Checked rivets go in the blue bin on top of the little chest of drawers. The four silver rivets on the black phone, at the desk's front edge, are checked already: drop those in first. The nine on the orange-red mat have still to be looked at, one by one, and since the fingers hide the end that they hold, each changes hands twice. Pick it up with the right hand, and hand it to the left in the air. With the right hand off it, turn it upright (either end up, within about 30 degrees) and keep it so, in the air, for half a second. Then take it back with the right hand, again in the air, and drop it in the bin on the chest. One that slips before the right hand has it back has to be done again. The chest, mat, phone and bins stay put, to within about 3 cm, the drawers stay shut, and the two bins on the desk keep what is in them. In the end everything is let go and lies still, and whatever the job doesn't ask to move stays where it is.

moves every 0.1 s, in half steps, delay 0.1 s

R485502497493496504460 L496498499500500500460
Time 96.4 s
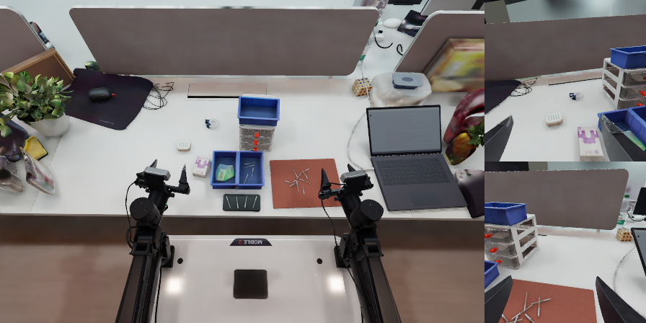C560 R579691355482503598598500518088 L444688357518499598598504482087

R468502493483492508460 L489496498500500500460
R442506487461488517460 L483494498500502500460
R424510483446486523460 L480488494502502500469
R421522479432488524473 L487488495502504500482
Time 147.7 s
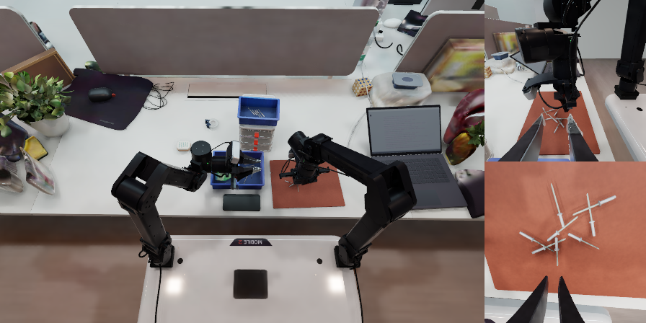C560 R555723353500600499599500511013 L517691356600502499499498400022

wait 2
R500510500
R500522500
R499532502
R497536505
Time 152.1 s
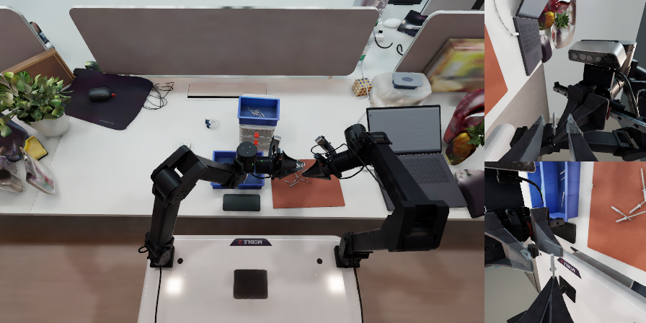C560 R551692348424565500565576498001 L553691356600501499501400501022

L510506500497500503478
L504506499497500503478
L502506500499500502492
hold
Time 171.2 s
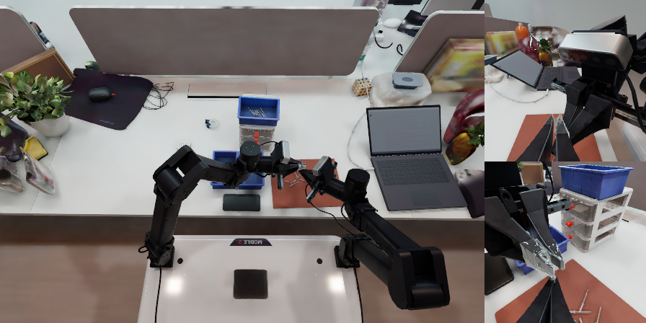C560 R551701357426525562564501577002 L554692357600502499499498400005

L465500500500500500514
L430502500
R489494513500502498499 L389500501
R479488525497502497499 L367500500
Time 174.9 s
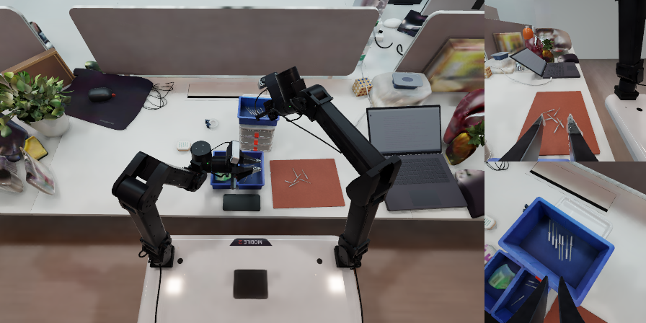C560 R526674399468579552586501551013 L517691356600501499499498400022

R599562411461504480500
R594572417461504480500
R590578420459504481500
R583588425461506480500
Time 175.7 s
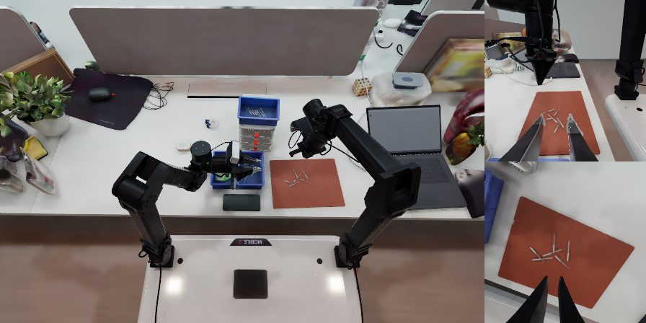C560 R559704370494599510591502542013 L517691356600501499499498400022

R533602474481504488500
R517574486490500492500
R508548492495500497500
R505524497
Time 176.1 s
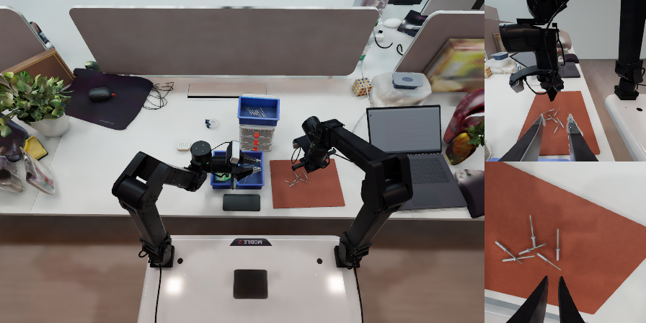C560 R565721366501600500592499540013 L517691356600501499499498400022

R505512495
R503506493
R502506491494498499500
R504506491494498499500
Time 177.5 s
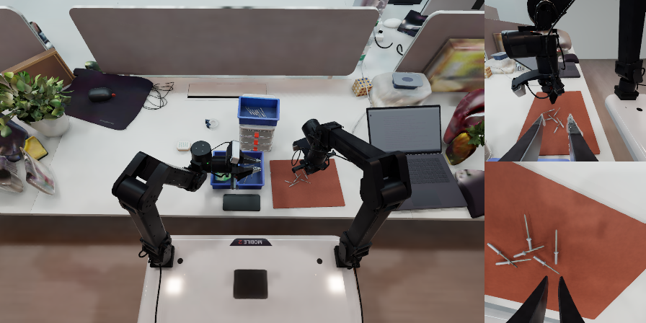C560 R565724365501600498592500540013 L517691356600501499499498400022

R498538500502506500500
R499536502
R499530504
R499522504
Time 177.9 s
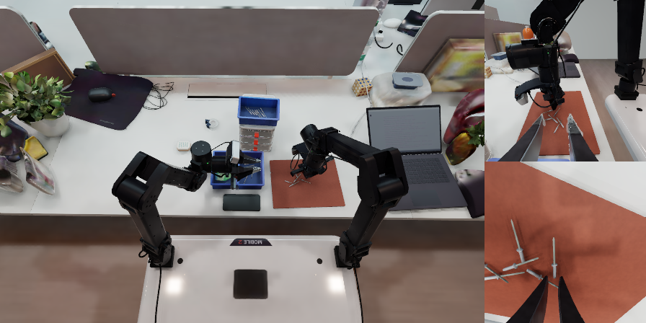C560 R565731364501600498593500538013 L517691356600501499499498400022

R501516504
R500508502502502500486
R500504502502502500486
R500504500
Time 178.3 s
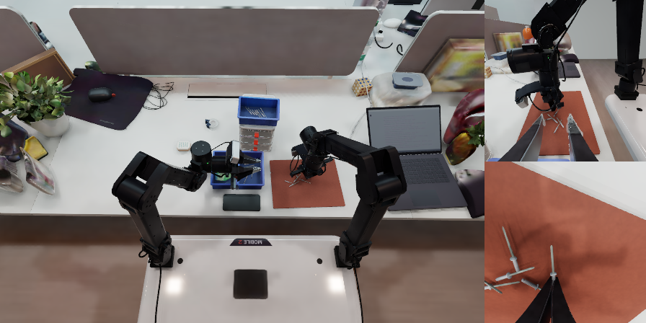C560 R566733365501600499593499538002 L517691356600501499499498400022

R498504500
R498486499
R497466497
R489428486499510521499 L516500500475500500500
R480400476499518541499 L533500499453500501500
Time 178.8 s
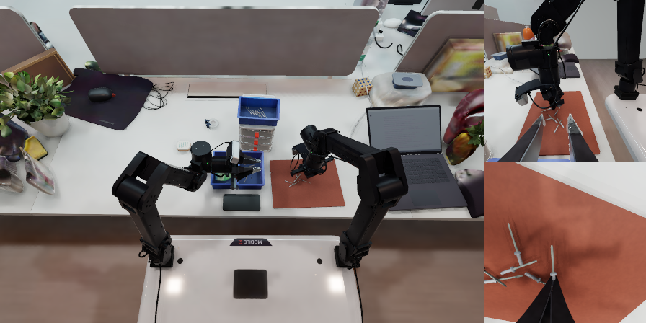C560 R565729364499600499593501536002 L517692356600501499499496400022

R471398464496526561499 L556498501416500501500
R468406458491530568499 L573498504387498502500
R462412451486530571499 L579500504371498503500
R457412448482528574499 L579498504367498504500
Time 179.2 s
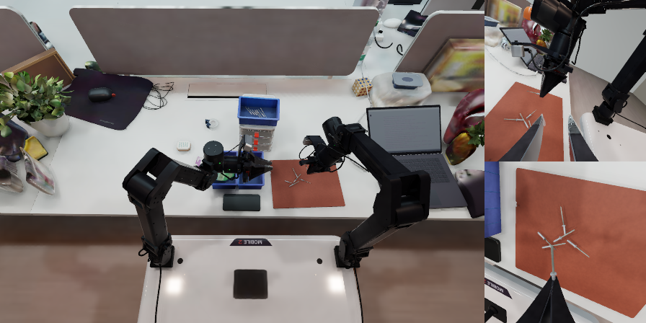C560 R561710359462593500591537519002 L529692356600501498499445416022

R457416448483522568499 L578498507369496504500
R458420452483518559499 L577500505374496505500
R467440463487512540499 L557500505402496502500
R475458473492506527499 L538500504431498502500
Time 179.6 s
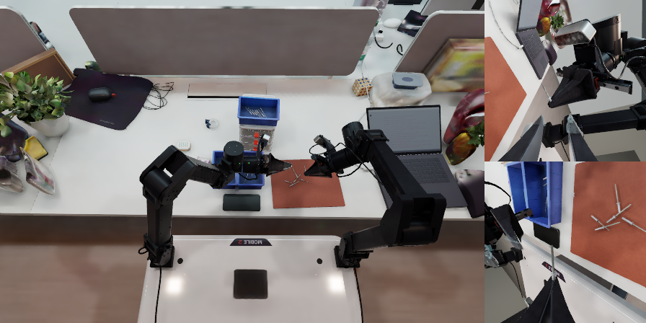C560 R554696350430571501571570502002 L543692356600502498501402479022

R488480484495502513499 L518498506463498500500
R494490493497502507499 L507496504485498499500
R497496497 L503498503
R496494499 L503496503
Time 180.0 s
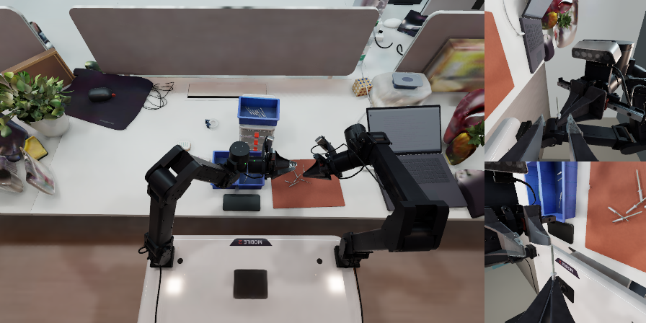C560 R552693348425566500566575498002 L546692356600502498502400502022

R496494499 L502496501
R496494499 L502494501
R498496500 L502496501
L500496502
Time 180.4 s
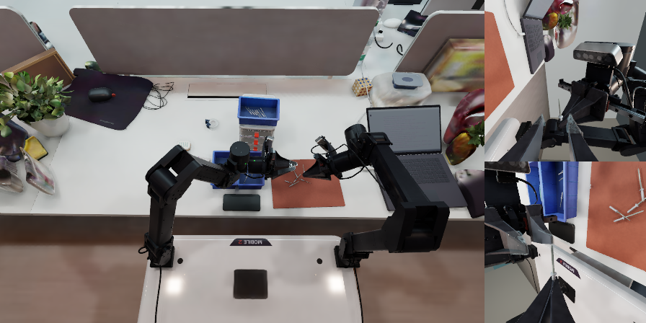C560 R552692348424565500565576498002 L547692357600502499502400502022

hold
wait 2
L510498500
L520498499
L533502499
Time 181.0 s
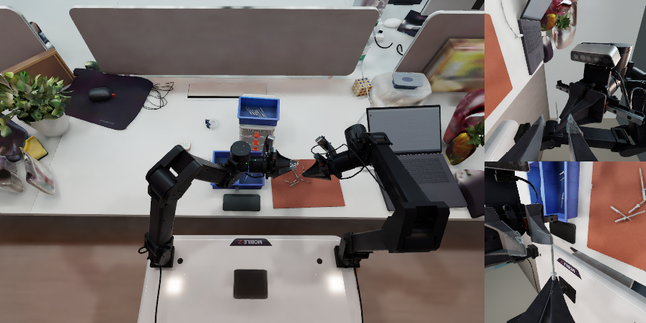C560 R551692348424565500565576498002 L548691357600501499501400501022

L536506498
L529508500
L518508500
L509506502497500503478
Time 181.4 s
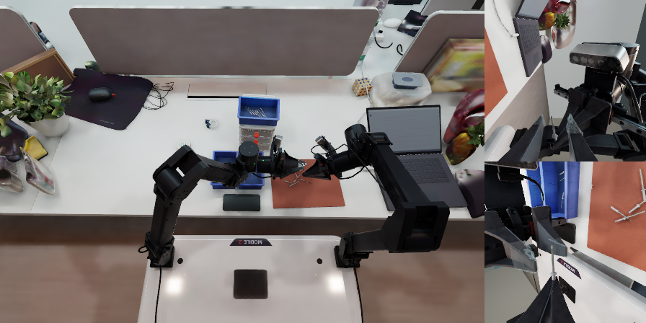C560 R551692348424565500565576498002 L554691356600501499501400501022

L504506499497500503478
L502506500499500502492
hold
R500502500500500498521
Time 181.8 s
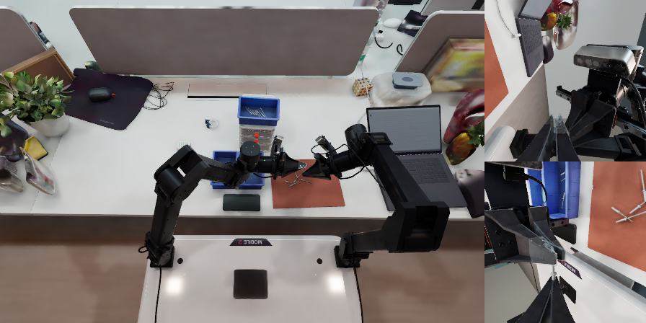C560 R551692348424565501565576498002 L555692357600502499502400502001

R502502500500500498521
R513500501513496503513
R523498501527492508500
R525498502557488514500 L498502500523500501500
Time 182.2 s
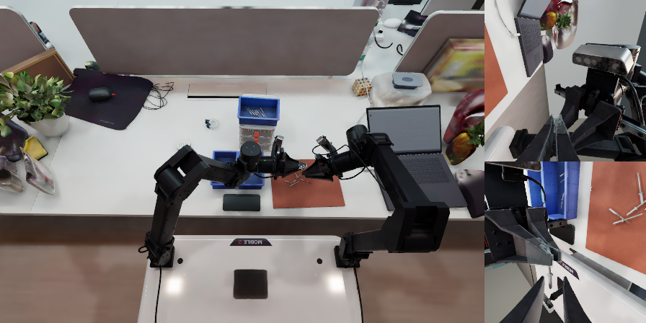C560 R553692348423564503564577502021 L555692356600502499502400502001

R524496505582484518500 L498502500545500500500
R517500510595484513500 L498502500580500500500
R512504516600486506500 L498500500606500498500
R505506519602492497500 L498500500621500499500
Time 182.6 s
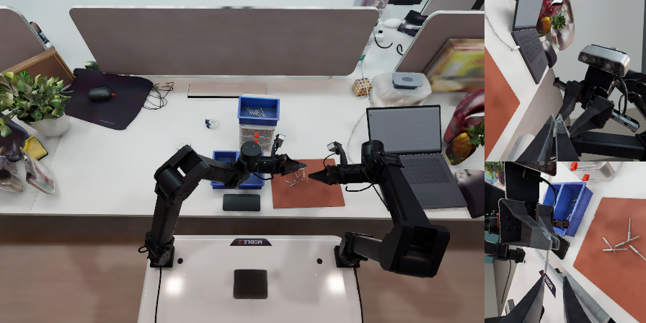C560 R558694348418551525557571542021 L555692356600502499502405467001

R501508520603496491500 L498498500625500498500
R497506523599500483500 L498498500625500498500
R495504524594506478500 L498496500625500498500
R497500523570508482500 L498496500602500499500
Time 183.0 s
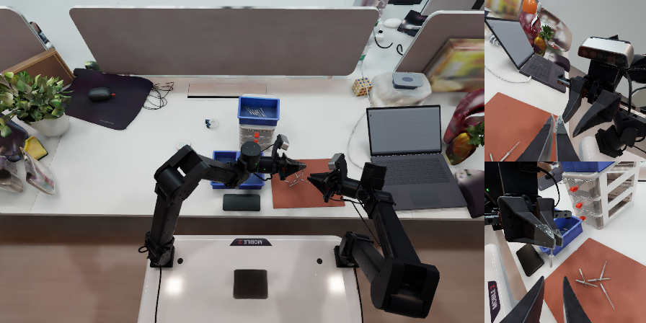C560 R558699350421534550560528575021 L555693357600502499500455411001

R501494520548508485500 L498494500580500498500
R501492514527506492500 L500496500545500498500
R502492508512504497500 L500494500518500500500
R501492506506502499500 L500494500
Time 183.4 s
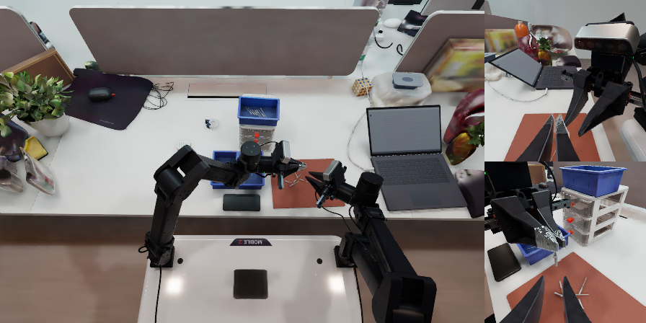C560 R557700352425525561563503577021 L555693357600503499499497400001

R501496504 L498496500
R501496504 L498494499
R503496505 L500494498
R503496503
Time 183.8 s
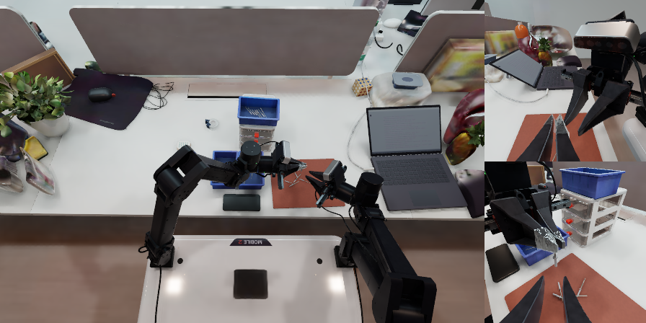C560 R557699352425525561564501577021 L555692357600503499499498400001

hold
hold
R492500508
R483502514
R476504522
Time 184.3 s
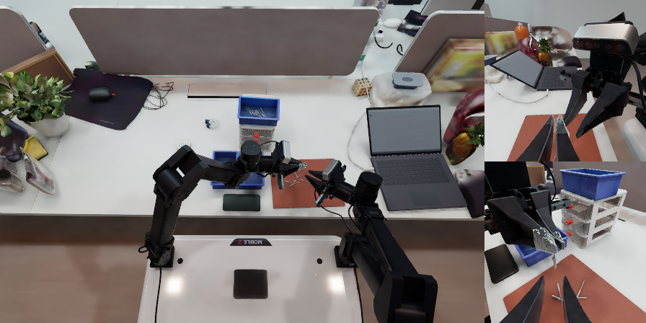C560 R556699353425525561563501577021 L555692357600503499499498400001

R473506525
R480502521
R487500515
R494500510500504502479
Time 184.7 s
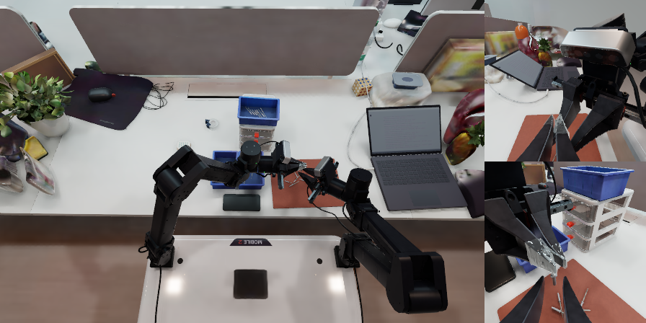C560 R552701357425525561563501578021 L555692357600503499499498400001

R499498504500502502479
R502498501500502500492
hold
L498500500500500500522
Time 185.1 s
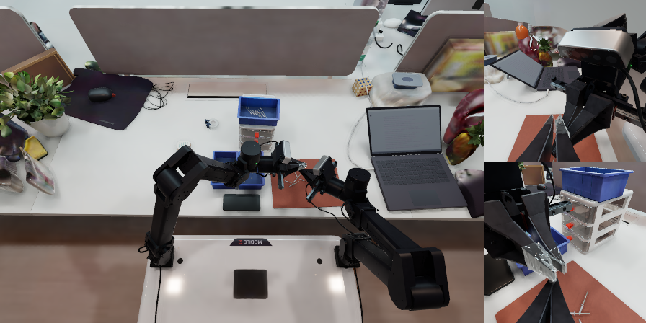C560 R551700357425525561564501577002 L555692357600503499499498400001

L498500500500500500522
L463502500500500500514
L429500502
R494488508498502499499 L390496503
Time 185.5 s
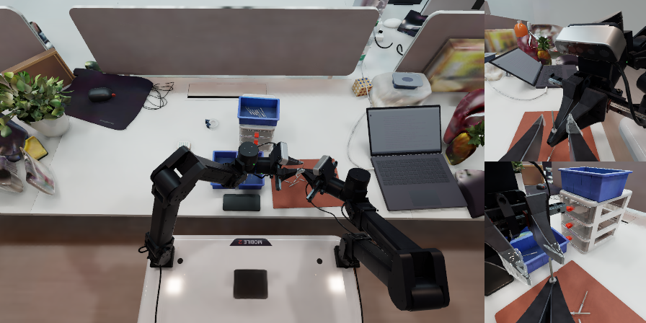C560 R551700357425525562564501577002 L551693356600504499499497400022

R488474517497502495499 L367494502
R475446541489508490499 L372494499
R464432558484514483499 L387494498
R457430572477520479499 L422498493
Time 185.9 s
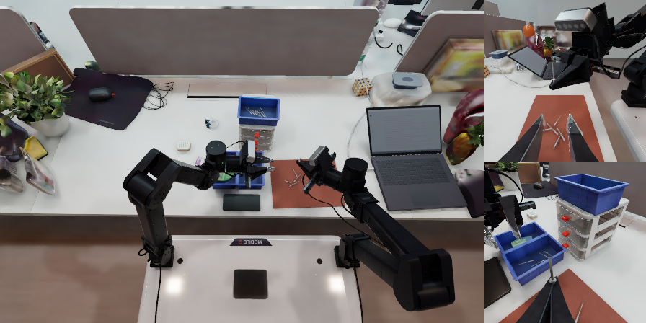C560 R547692363428530563566499575002 L526692357600503501501497400022

R456440578469524474499 L451500493
R455446582467524473499 L479500497
R454452583467526473499 L493498497
R450464586465526475499
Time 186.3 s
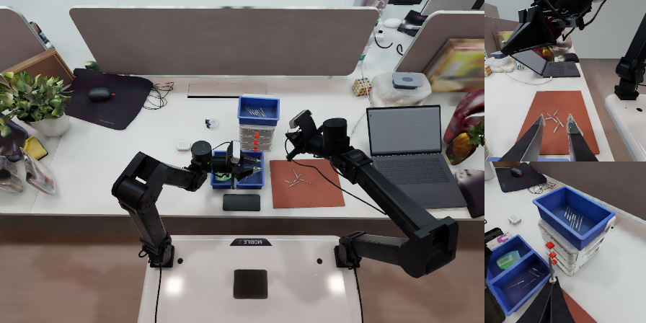C560 R537676380443550565575499566002 L517692356600502499499497400022

R449470588465524475499
R448494592466522479499
R445514591469522481499
R455548572476516485499
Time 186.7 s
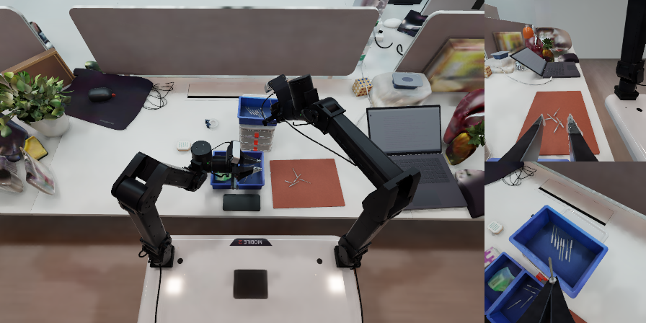C560 R524670400460569560583500556002 L517691356600502499499497400022

R467570553483510490499
R483556533491506496499
R491536516
R496508507
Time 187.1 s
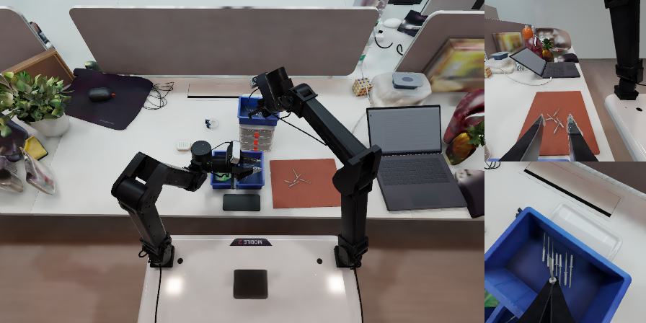C560 R518682410468578554586500551002 L517691356600502499499498400022

R497500505
hold
hold
hold
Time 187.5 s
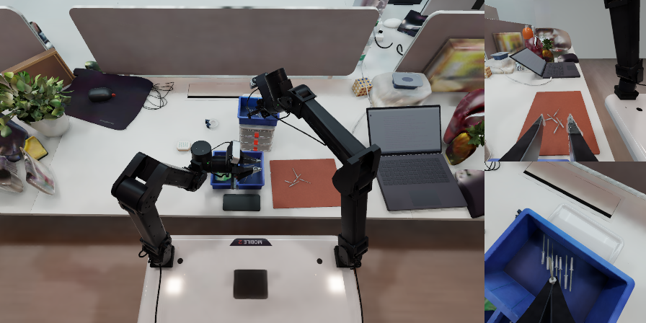C560 R518682410467577555586500551002 L517691356600501499499498400022

hold
hold
R502500500502500500514
R502498500502500500513
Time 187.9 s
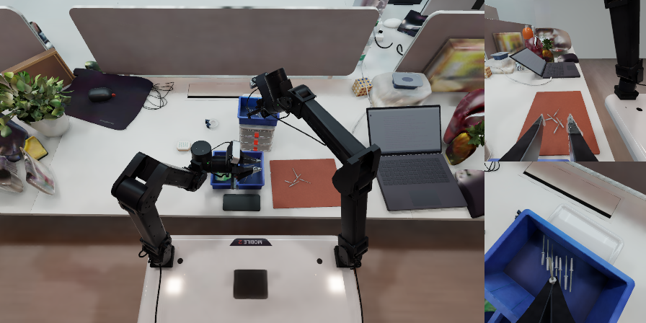C560 R518683411468577555586500551003 L517691356600502499499498400022

R508480492500500500508
R513462487
R545456455496492491500
R572460428492486481500
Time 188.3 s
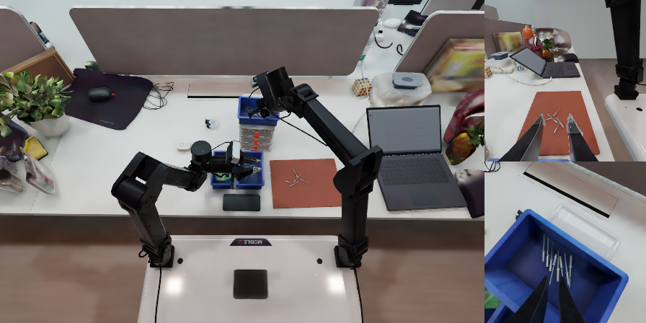C560 R519679408468577555586499551013 L517691356600502499499498400022

R589488407483478473500
R599520403480474468500
R594548402475468465500
R589558405475464465500
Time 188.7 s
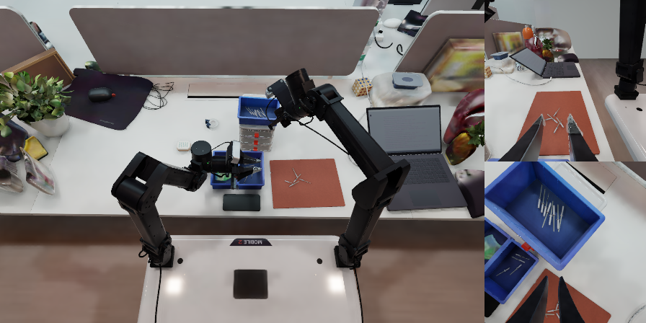C560 R536677392475586544578491562013 L517691356600502499499498400022

R582568411474462467500
R581576414472460468500
R574586419471460472500
R568594423469460474500
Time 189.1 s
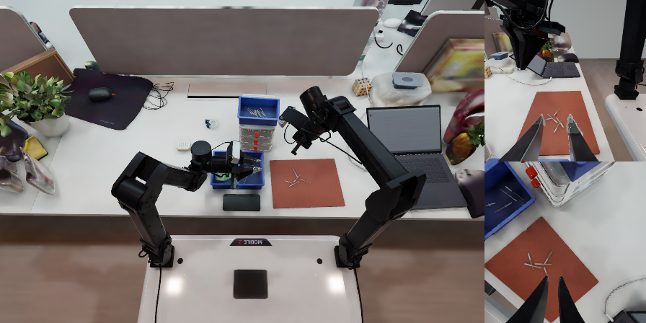C560 R552690376487596525560488579013 L517691356600502499499498400022

R560602433470462478500
R554610440473462480500
R540606458478468485500
R529600473483476490500
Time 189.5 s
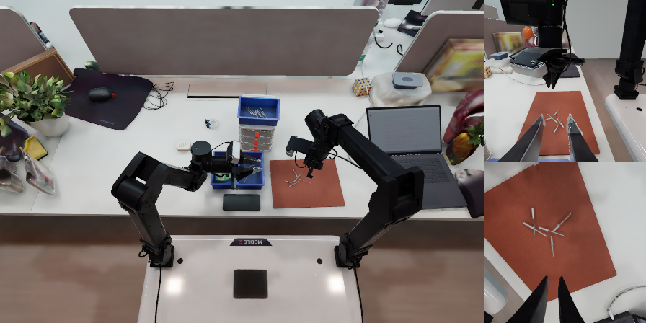C560 R563710363497600505539497592013 L517691356600502499499498400022

R515574484490486494500
R508548490495494497500
R503522495
R503510493
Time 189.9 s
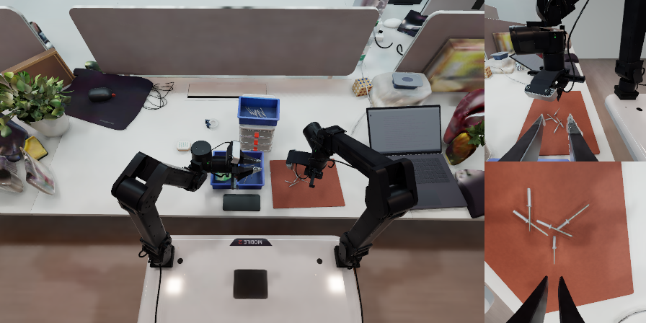C560 R566722361501600500532500595013 L517691356600502499499498400022

R504506491
R504506489
R504506489
R504504489
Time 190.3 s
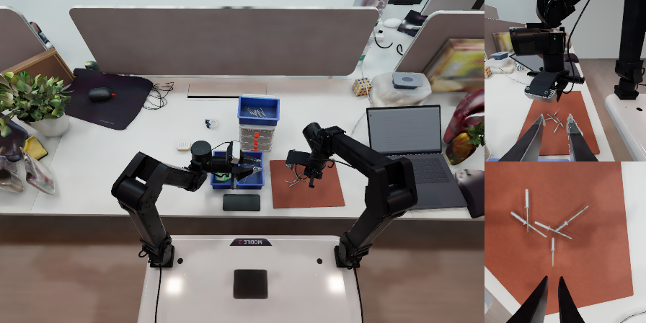C560 R566722362501600501532499595013 L517691356600502499499498400022

R502504491
R503502493
R501502496
hold
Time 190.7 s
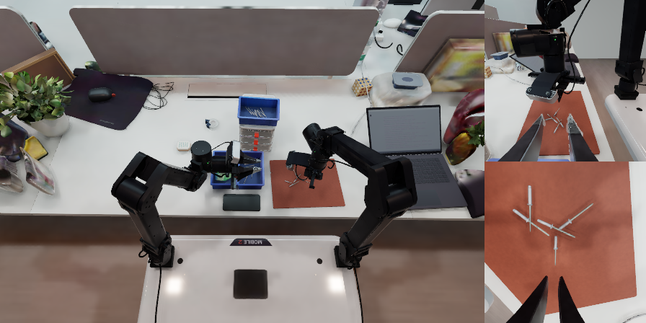C560 R566723361501600499532501595013 L517691356600502499499498400022

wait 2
R500510498500504500500
R500522498500506500500
R499532502502508501500
R497536505502510501500
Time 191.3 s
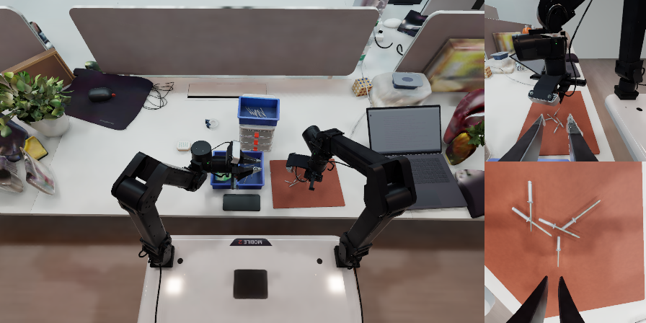C560 R566726359502600498533502594013 L517691356600502499499498400022

R497534507502508501500
R497530507
R497520507
R497512507
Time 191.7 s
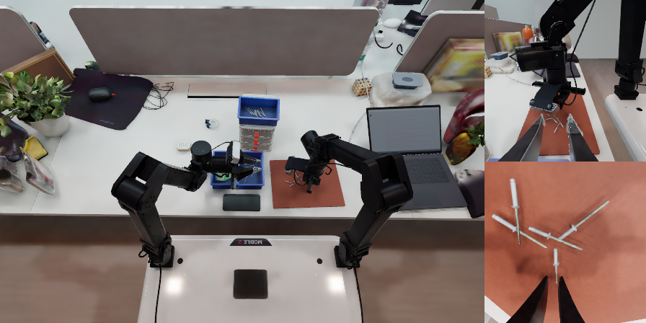C560 R566732359501600498536502593013 L517691356600502499499498400022

R497506505502502501486
R499504504502502501486
R498504499
R497502497
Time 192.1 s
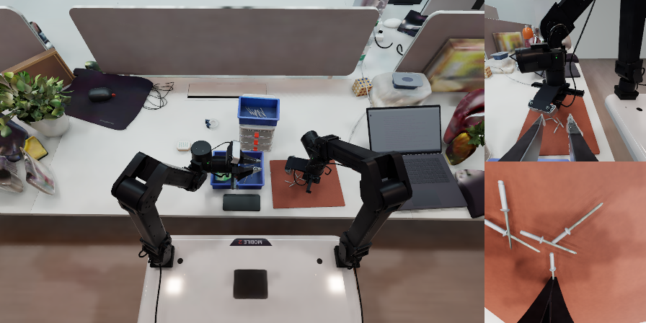C560 R567733361501600499537500593001 L517691356600502499499498400022

R497484497
R497466495
R488434491498524519500
R481414490498548535500
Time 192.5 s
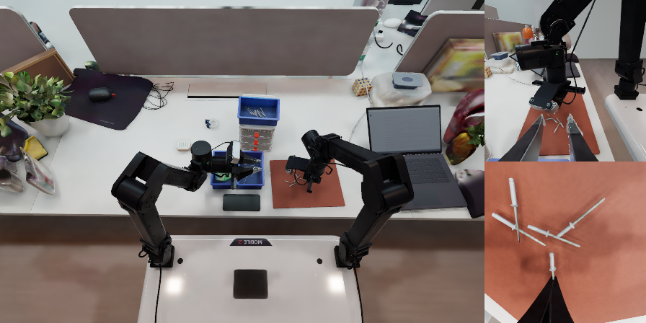C560 R566729359500600498539502592001 L517691356600502499499498400022

R476412483490566547500 L515500501475500500500
R472420478486572553500 L531500499453500501500
R467426475476574555500 L556498501416498501500
R465428475470572556500 L572498502387498502500
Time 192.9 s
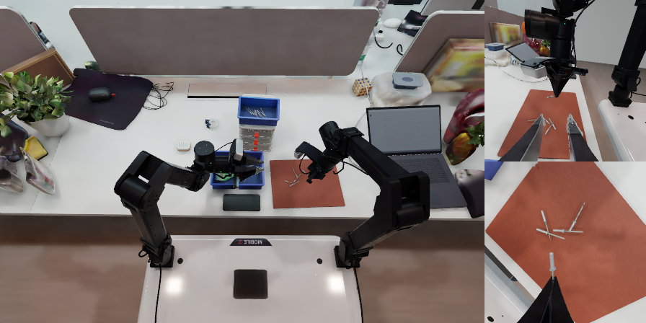C560 R562714356470595499569522569001 L521692356600502498498478402022

R463428474464570558500 L581500502371498503500
R461426474460568559500 L581498504369496502500
R463430472457556553500 L579496504371496503500
R463432472460548548500 L575496503373496503500
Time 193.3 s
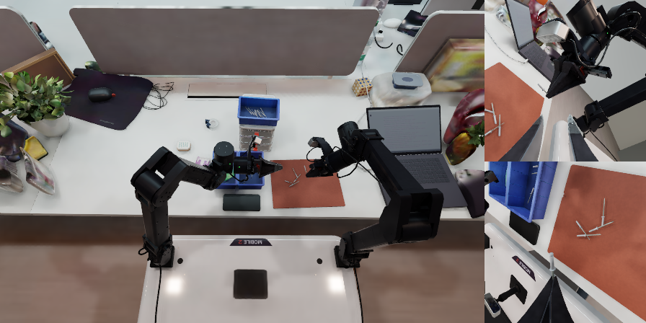C560 R557701352439579500577559525001 L537692355600502498500416445022

R470446478471532533500 L556498503402496502500
R478458485479520523500 L538500504431498502500
R488476493491510512500 L518498506463498500500
R494486499497504507500 L507496504485498499500
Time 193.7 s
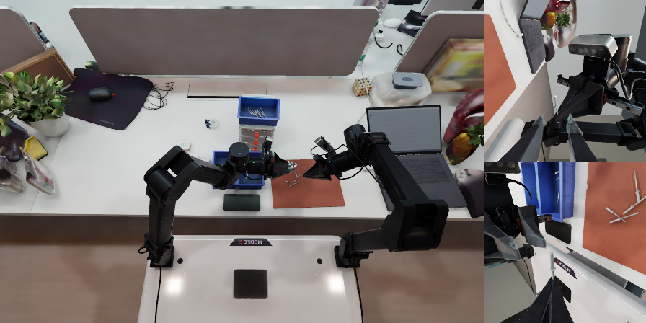C560 R552693348425567500567575499001 L546692355600502498502400498022

R496492501 L503496503
R497494503 L503496503
R497494503 L503494503
R497494503 L503494503
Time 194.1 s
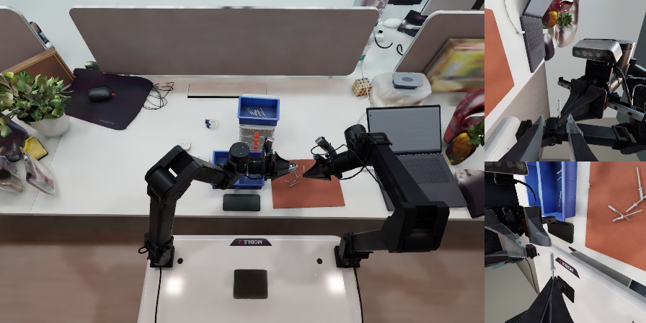C560 R552693347425566500566575498001 L546692356600502498502400502022

R499494502 L502496501
R499496502
hold
hold
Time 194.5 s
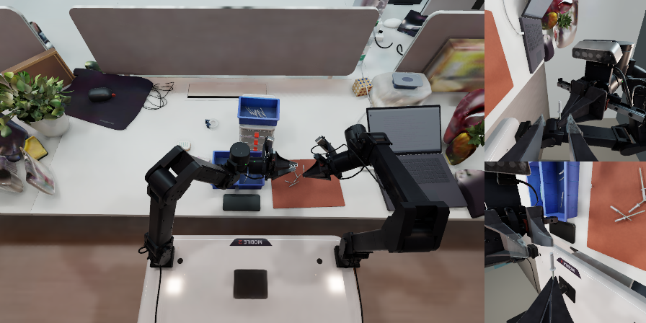C560 R552692348424565500565576498001 L547692356600502499502400502022

hold
L510498500
L520498499
L533500499
L537504500
L529506500
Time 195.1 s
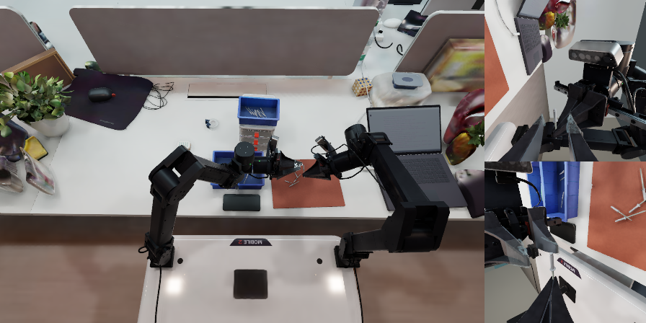C560 R552692348424565500565576498001 L553691356600501499501400501022

L516506500
L508506500497500503478
L504506501499500502478
L502506500499500502492
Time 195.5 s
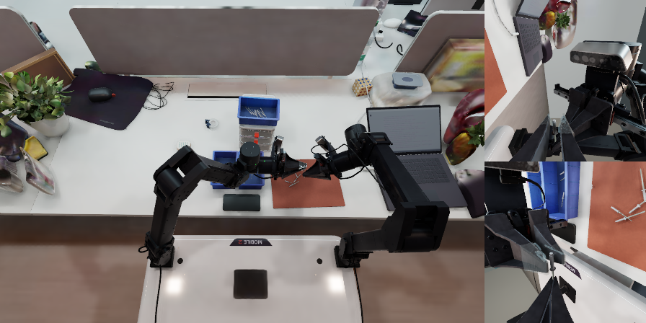C560 R552692348424565501565576498001 L555691356600501499501400501005

hold
R501500498500500500522
R502500500500500500522
R512500499513496503514
